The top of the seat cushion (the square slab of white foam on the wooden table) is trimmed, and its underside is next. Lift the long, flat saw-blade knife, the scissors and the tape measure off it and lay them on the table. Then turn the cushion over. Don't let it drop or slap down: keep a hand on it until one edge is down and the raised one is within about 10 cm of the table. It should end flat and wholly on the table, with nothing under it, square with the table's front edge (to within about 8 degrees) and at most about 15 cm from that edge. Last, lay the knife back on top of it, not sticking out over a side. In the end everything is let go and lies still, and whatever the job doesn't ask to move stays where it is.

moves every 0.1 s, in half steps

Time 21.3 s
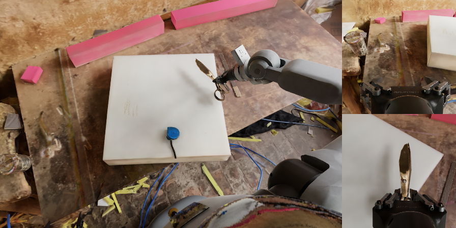C563 R547701398468584544581499559030e638614309 L405703260480558579597498526102e479652132

R538502514501528503523
R547506513501534503508
R552504517504536502500
R552508517503536504500
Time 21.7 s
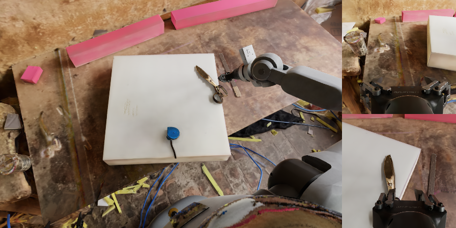C563 R557702403479582553593500537046e640620305 L405703260480558579597498526102e479652132

R550508516501536503500
R551510514501538503500e499490502
R558514518502530501500e501492498
R564522519501522498500
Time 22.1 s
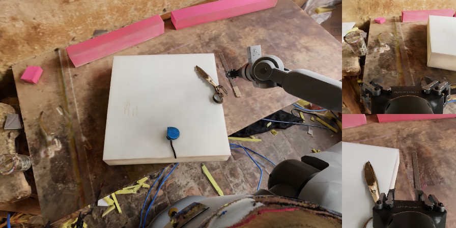C563 R568702407490581558599501515046e640620304 L405703260480558579597498526102e479652132

R572526522500522500500
R570528522500524500500
R569534519498516499500
R565538517496508498500
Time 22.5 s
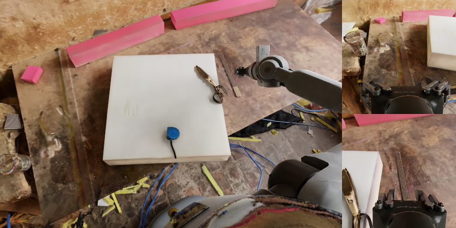C563 R580707413497580560600502503046e641621303 L405703260480558579597498526102e479652132

R568544516496500498500
R566546515496492498500
R567552513494492499500e502492496
R566550515495494497500e498480508
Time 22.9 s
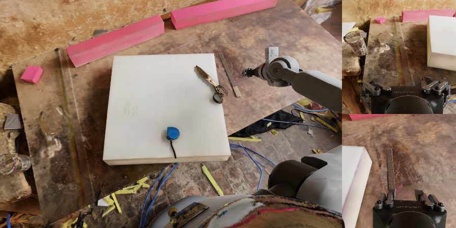C563 R592715417494581558600502508046e641622302 L405703260480558579597498526102e479652132

R565552517496492496500
R563556513495492497500
R558560509495492497500
R547556505495494497500
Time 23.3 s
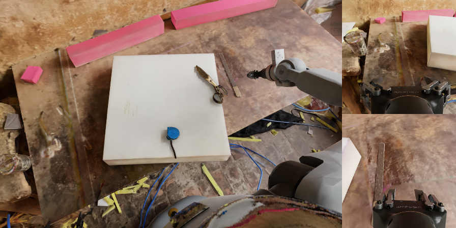C563 R601724421490582556599502514046e639616307 L405703260480558579597498526102e479652132

R538548501496494496500
R528540498496496496500
R522538496495498497500
R516532495495498497500
